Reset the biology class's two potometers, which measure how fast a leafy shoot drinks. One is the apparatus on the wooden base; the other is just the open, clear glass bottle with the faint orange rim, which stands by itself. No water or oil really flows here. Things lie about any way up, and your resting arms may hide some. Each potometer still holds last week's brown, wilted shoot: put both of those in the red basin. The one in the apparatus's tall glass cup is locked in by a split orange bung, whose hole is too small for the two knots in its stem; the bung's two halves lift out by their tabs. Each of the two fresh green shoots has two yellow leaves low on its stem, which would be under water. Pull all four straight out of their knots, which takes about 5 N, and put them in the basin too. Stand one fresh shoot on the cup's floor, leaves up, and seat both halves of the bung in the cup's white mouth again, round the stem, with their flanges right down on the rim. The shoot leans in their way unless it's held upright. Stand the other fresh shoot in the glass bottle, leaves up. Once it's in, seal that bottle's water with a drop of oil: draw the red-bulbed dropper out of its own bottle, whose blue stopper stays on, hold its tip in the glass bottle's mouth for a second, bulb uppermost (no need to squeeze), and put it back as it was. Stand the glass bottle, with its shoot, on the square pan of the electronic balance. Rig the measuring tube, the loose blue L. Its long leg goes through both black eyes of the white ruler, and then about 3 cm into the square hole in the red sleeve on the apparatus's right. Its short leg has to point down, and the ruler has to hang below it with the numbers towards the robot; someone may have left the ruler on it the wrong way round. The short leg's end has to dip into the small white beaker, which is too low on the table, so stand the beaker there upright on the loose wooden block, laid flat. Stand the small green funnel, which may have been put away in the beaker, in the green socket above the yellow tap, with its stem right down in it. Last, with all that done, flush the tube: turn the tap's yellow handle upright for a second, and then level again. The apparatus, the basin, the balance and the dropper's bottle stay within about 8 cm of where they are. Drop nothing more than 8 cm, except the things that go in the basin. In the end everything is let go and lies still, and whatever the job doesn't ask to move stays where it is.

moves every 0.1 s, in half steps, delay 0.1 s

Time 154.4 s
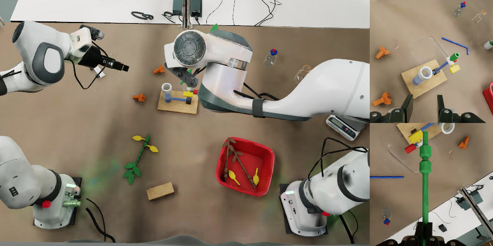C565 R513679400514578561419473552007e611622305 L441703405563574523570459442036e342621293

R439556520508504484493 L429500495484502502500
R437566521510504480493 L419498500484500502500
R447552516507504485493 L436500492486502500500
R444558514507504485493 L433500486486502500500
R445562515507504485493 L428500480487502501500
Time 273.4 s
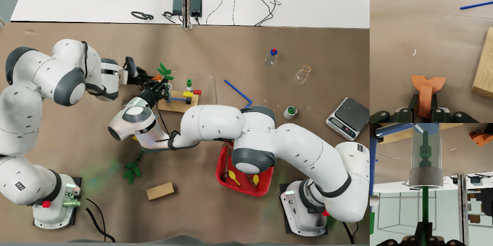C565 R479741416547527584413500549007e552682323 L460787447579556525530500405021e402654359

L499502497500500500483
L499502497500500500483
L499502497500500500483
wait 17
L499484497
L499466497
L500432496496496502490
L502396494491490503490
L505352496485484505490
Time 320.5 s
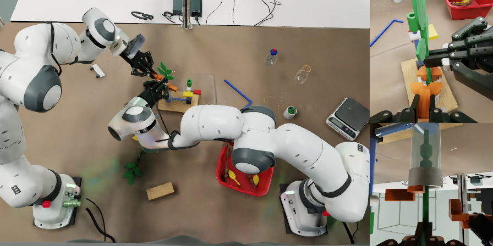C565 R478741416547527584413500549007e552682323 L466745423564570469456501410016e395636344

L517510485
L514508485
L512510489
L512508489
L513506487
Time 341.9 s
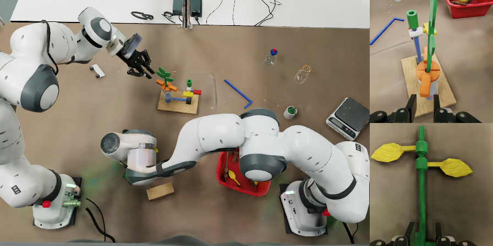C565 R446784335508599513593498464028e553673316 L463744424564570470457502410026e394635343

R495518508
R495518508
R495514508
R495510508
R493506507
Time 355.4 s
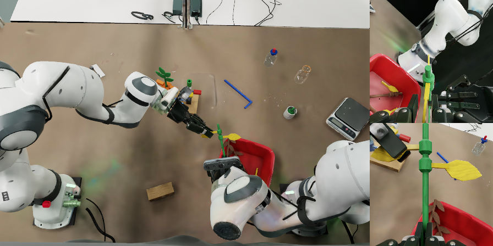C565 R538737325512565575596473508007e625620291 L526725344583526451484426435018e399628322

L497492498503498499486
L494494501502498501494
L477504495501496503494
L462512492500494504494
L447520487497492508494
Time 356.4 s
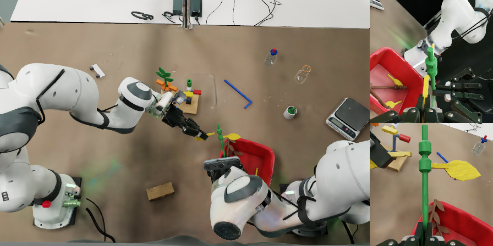C565 R538737325512565575596473508007e625620291 L520729342584529454490425435005e396626320

L456500486
R502504501 L460492491
R502504501 L462488492
R502504501 L462490492
R502504501 L461492494
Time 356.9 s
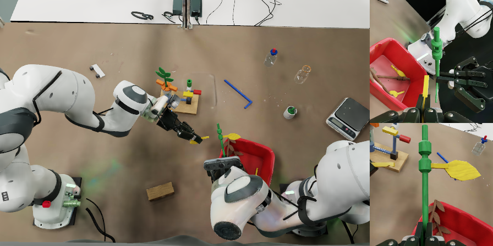C565 R538736325512565575596473508007e625620291 L516732340584531455493424435005e394625319

R502504501 L460492496498498499494
L462490497
L467486496
L473484497
L476482497
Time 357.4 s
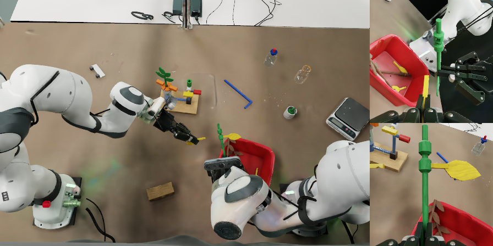C565 R538737325512565575596473508007e625620291 L513734340584532456494424435005e393625319

L479482496
L481482497
L481482497
L481482497
L481482497
L481482497
L482484498
L485486497
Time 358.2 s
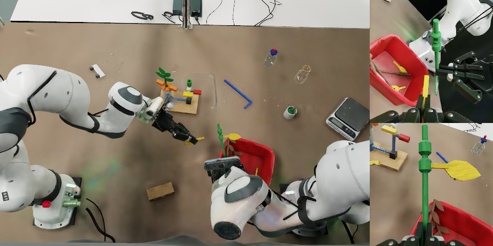C565 R538737326513565575596473508007e625620291 L511733340584531456494424435005e392624319

L492492497
L496496495
L498498496
hold
hold
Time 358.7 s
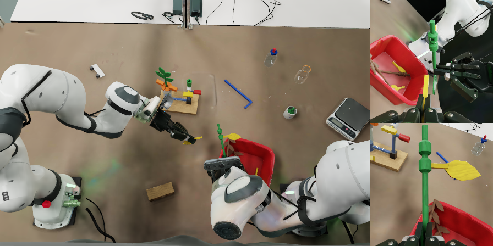C565 R538737326513565575596473508007e625620291 L510732340585531456494424435005e390623318

hold
L519476496502502501494
L540452493505502503494
L569424489512504508494
L591406485515504514494
L609402482517504518494
L618404483519504519494
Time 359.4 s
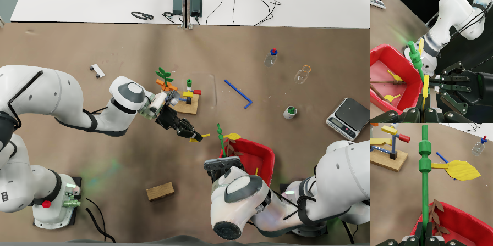C565 R538737326513565575596473508007e625620291 L518721338583534457493428431005e388622315

L617428487517502518494
L612450491517502518494
L608468495514502519494
L614492497514502519494
L623506498514502519494
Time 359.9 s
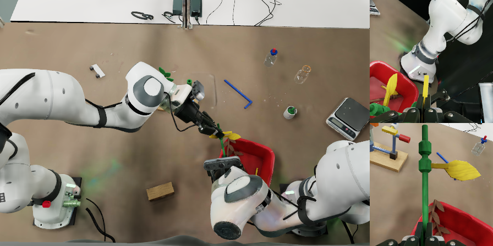C565 R538737326512565575596473508007e625620291 L534705335579545458496437423005e389622312

L626516496515502517494
L629530495515502517494
L631542496515502517494
L629548495515502517494
L626558496515500514494
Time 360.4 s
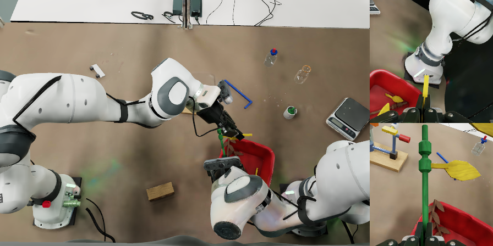C565 R538737326512565575596473508007e625620291 L550705333573556460497444417005e401627313

L618562497513500513494
L605562499511500512494
L592558502510498511494
L572544503507498507494
L563538502506498506494
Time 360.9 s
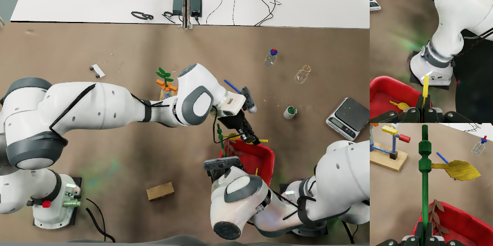C565 R538737326513565575596473508007e625620291 L564712331568563462498450413005e414635314

L554534501506498506494
L549534501506496506494
L546534499506496506494
L544534498506498506494
L542534498504498505494
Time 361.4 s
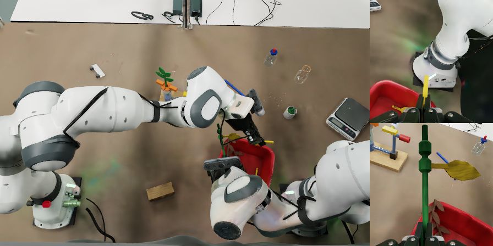C565 R538737326513565575596473508007e625620291 L570715331567565464498452412005e419640315

L542532498504498505494
L540532497503496507494
L534528498503496507494
L528526497501496506494
L524522496
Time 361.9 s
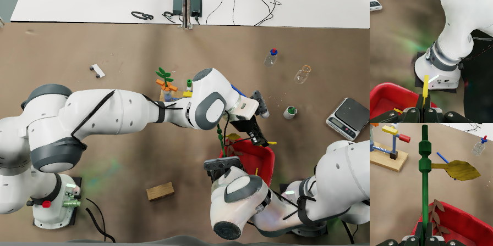C565 R538737326512565575596473508007e625620291 L573717331566566465499454411005e422643315

L521522497
L521520497
L521520497
L519520496
L519522496
L519522496
L519522496
L519522496
L519522496
L517520496
L514514497
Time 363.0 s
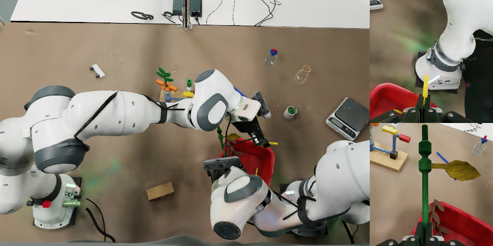C565 R538737326512565575596473508007e625620291 L575719331565567465500454411005e424644314

L509506501
L505500503
L502496504
L501498503
hold
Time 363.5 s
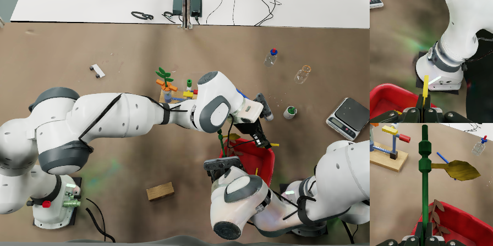C565 R538737326512565575596473508007e625620291 L576720331565568466501454411005e425646314

hold
hold
R510500506503494495493 L500500500502500501530
R519502512506488487493 L500500500502500501530
R533502519511480476493 L500500500500500500529
R547504523515476469493 L500500500500500500520
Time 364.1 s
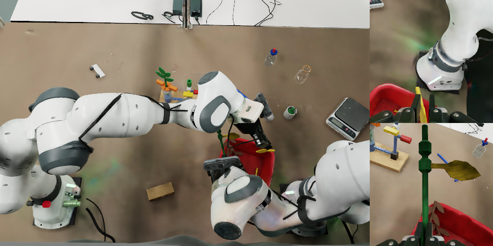C565 R538737326512565575595472509007e625620291 L576720331565568466501455411016e425646314

R555502526515474465493 L499500502500500500511
R559498526519472463493
R560494525520472461493 L486474507498502499500
R560490525520474461493 L473450516496504500500
R554488520517478466493 L457428522494506498500
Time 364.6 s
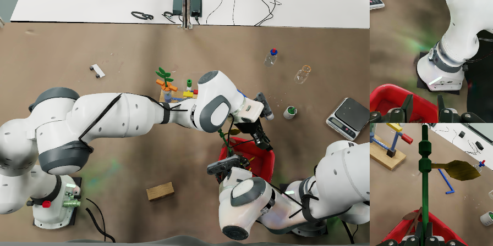C565 R546740331513555582584450521007e625620291 L576720332565568466501455411036e425646314

R544486516516482472493 L443412523490508501500
R537484512512486477493 L435410523490510501500
R528482508510490485493 L423418524487510501500
R521482504508492491493 L413430525487512501500
R515480503508494495493 L409440523486512503500
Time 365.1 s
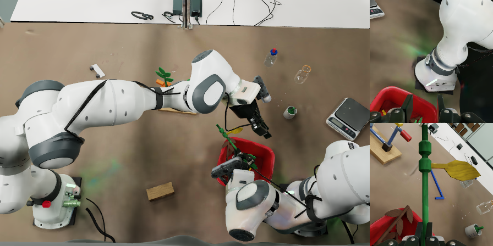C565 R551740334513549586574437524007e625620291 L571705338565566462498452413036e420641317

R513480501507496497493 L400464526487514501500
R513480501507496497493 L394484527486516500500
R513480501507496497493 L396500526487516499500
R513480501507496497493 L402522520486516496500
R513480501506496499493 L409536515485516493500
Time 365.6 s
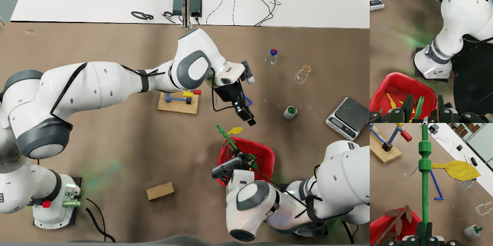C565 R552740334513549586573437525007e625620291 L557702348561565454495446416036e413636321

R513480501506496499493 L418544509485514493500
R511482502 L424552508485514493500
R509484501 L429556507488512492500
R509486501 L445540500491510492500
R509488501 L467536488492508490500
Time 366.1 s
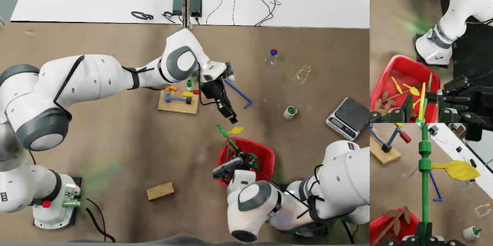C565 R552739334512548587573436525007e626620291 L545713354558562447491440420036e411636325

R509488501 L485534476492508490500
R509488501 L501530465494508491500
R509488501 L510526462495506492500
R507490500 L518518461495506492500
R504492500 L517508470497504491500
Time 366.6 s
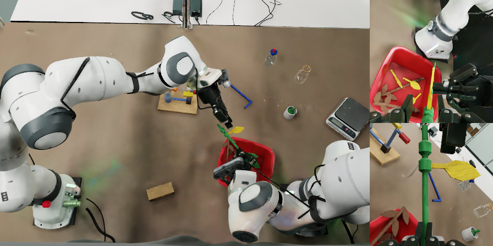C565 R553739334512547587573436525007e627620290 L543720352557561445490439422036e412637326

R502496501 L517504478499502490500
L518502483499502490500
L520502484499500490500
L521504482499500490500
L522504484501500491500
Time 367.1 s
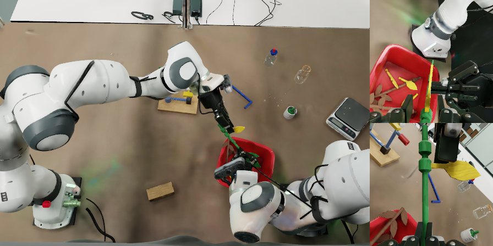C565 R553738334511547588573436525007e628620290 L545723348556560443489437423036e413638326

L522504484501502491500
L519502486501502491500
L515498491499502490500
L513496494499500490500
L512492496499500490500
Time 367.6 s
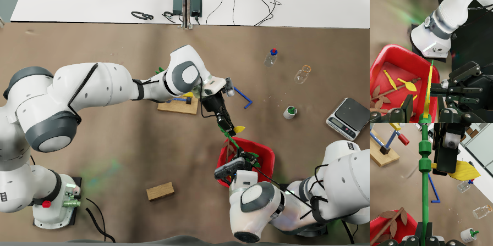C565 R553738334511546588573436525007e628620290 L546725346556560443489438423036e415639325

L509492497501500491500
L509492497501500491500
L510492495501502491500
L509492494501502491500
L509492494501502491500
L509492494501502491500
L509494494501502491500
L509494494501502491500
L508494495500500493500
L507494497500500493500
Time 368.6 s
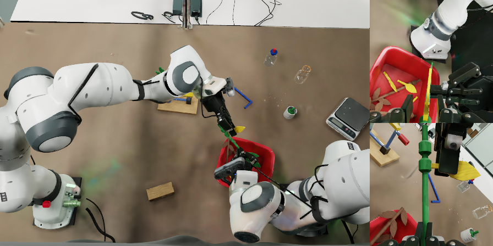C565 R553738334511546588573436525007e628620290 L547725346556560443488438422036e415639325

L504496498499500494500
L504496498499500494500
L504496498499500494500
L504496498499500494500
L504496498499500494500
L504496498
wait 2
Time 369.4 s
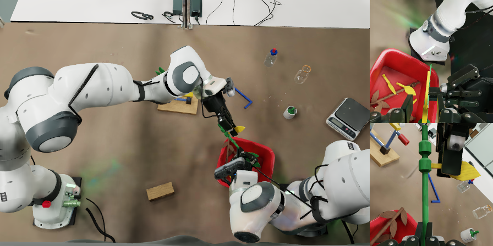C565 R553738334511546588573436525007e628620290 L548724346557559443487438423036e415639325

hold
hold
L497500501500502496500
L498500499503502495500
L498500499504504493500
L497500498504504493500
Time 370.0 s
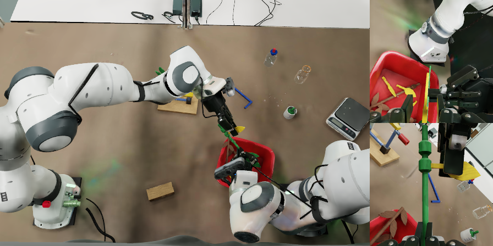C565 R553738334511546588572436525007e628620290 L548724346558558443484439422036e415639326

L497500498504504493500
L497502498504504493500
L495502497504504493500
L495502497504504493500
L495502497502504497500
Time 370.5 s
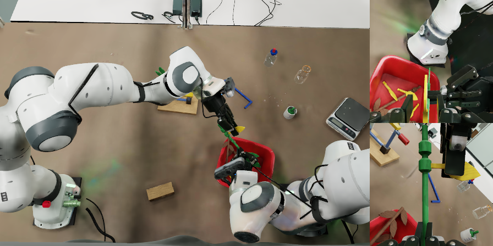C565 R553738334511546588572436525007e628620290 L549724346560557443479442421036e415639326

L495500497
L495500497
L495500497
L495500497
L494500498
L494500498
L494500498
L495500497
L495500497
L495500497
L495500497
L495498497
L497498498500500500463
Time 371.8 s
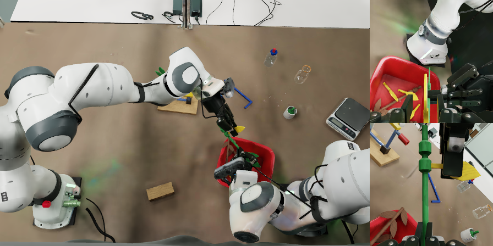C565 R553738334512546588572436525007e628620290 L549724346560556443478443421036e415639326

L497496498500500500463
L497496498500500500467
L497496498500500500476
L497496498500500500486
L497496501500500500494
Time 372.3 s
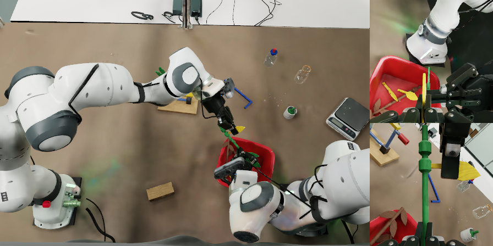C565 R553738334512546588572436524007e628620290 L549724345560556443478443421006e415639326

L497496501500500500494
L497496501500500500494
L497496501
L497496501
L497496501
L497496501
L497496501
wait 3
L508484505503500499494
L520470510504502498494
R504502498 L530458517505502496494
R502504497 L538446522504502493494
R503508495 L546438525504502493494
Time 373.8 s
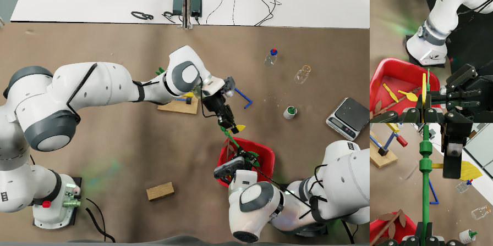C565 R553737335512545588573435523007e628620290 L549722346560557443477445420006e414639326

R503512492 L550436530504502493494
R507514493 L552442531
R507514493 L551458528
R505512492 L543484518
R504512493 L536504511
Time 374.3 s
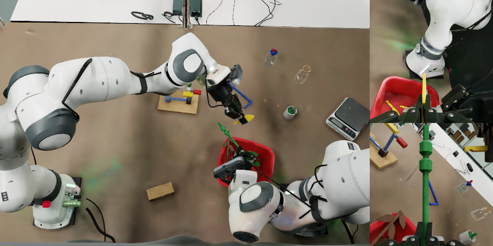C565 R553736335512545589573435523007e628620290 L555709350563554444472449419006e414639326

R504512493 L529518507
R504512493 L523520505
R504512493 L520514506
R504512493 L516506505
R506510494 L514502504
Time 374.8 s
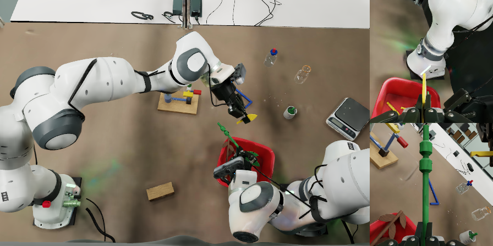C565 R552737335511545588572435524007e628620290 L557710351562555444473448419006e416642327

R508508495 L514500504
R507504497 L512502503
R505502496 L512502503
R505502496 L512504503
R505502496 L512504503
R504502498 L512502503
R504502498 L512502503
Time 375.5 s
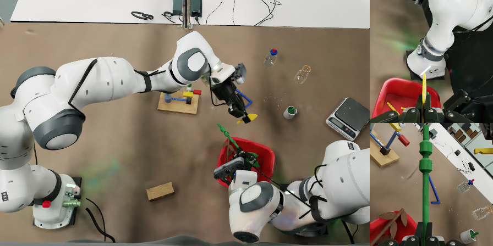C565 R553738335511546588572435525007e628620290 L557710351562555444473448419006e417642328

R504500498 L512502503
R504500498 L511502502
R504500498 L509502501
L509502501
L507502500
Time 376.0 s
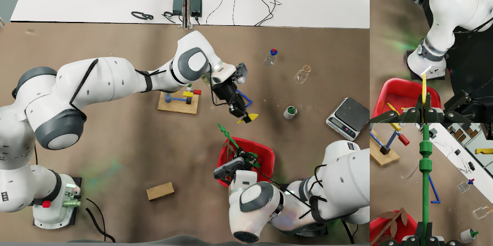C565 R553738334512546588572435525007e628620290 L558710351562555444473447419006e417642328

L507502500
L507502500
L507502500
L507502500
L507502500
L507502500
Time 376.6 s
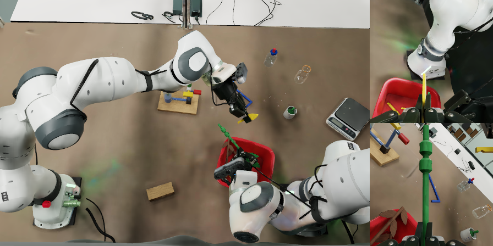C565 R553738334512546588572435524007e628620290 L558710351561555444474447419006e417643328

L504502500
hold
hold
hold
hold
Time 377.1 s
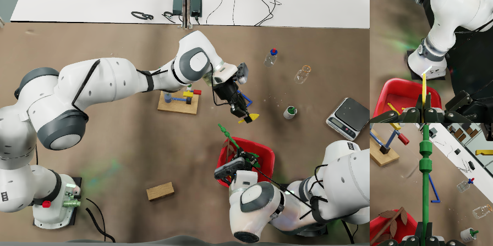C565 R553738334512546588573436524007e628620290 L559710351561556444474447419006e418643328

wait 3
R492494476 L503510476505504496494
R485486450 L508518455508508491494
R478476427 L512530434513510487494
R472464413 L514540423517512485494
R475466424 L511538431515510484494
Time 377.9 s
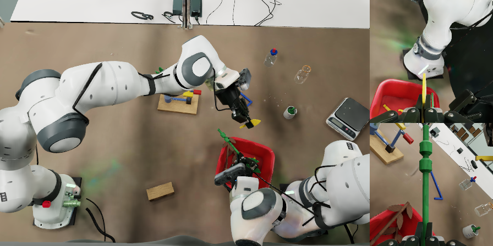C565 R553738329510548587573437526007e629620290 L560711346560556443470449419006e419643326

R480472435505504496493 L509532434514508483494
R483480449503504495493 L505526444514506483494
R487486458504506493493 L503522452511504483494
R488488464503506495493 L499518457510504485494
R490492475503504495493 L495510471508502488494
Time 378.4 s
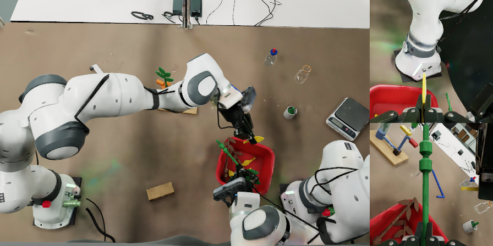C565 R550732316509548587573437527007e628621288 L563718333559557443461458418006e421643322

R491494485503504495493 L494508477508502488494
R495496492503504495493 L494504480506500490494
R495496497503506495493 L496504481505500489494
R495496497505504496493 L495504478505500489494
R495496497505504496493 L495504478505500489494
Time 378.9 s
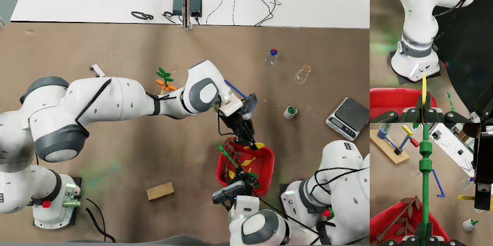C565 R549732314509548587573437527007e627621288 L564720329559557443457461418006e421643321

R495496497505504496493 L494506480506500490494
R495496497505504496493 L495504482506498490494
R495494497504504498493 L494502487505498492494
R495494497504504498493 L492500490503498492494
R494494498504504498493 L491498496503498492494
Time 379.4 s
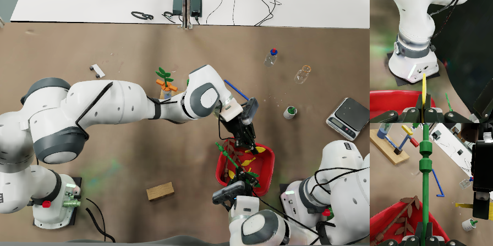C565 R549732314510548587573437527007e627621288 L565722325559557443455464418006e421643320

R494494498504504498493 L491498499503496492494
R494494498504504498493 L491496499502496494494
R494494498504504498493 L491496499502496494494
R494494498504504498493 L489496498502496494494
R495498497 L489496498502496494494
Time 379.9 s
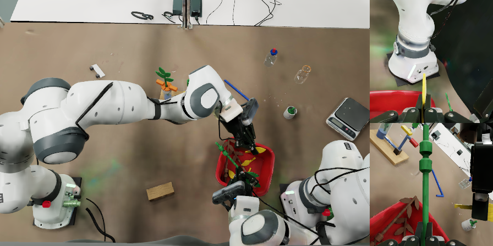C565 R549732314510547588573437526007e627621288 L565722325559557443455464418006e421643320

R495500497 L489496498502496494494
R497502498 L489496498502496494494
L489496498502496494494
L488498497502498494494
L488498497
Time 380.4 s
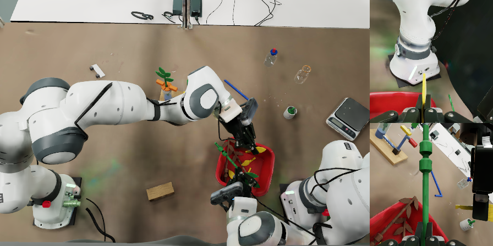C565 R549731313511547588572435525007e624621288 L565722325560556443455465418006e421643320

L491500499
L494500501
L496500502
hold
hold
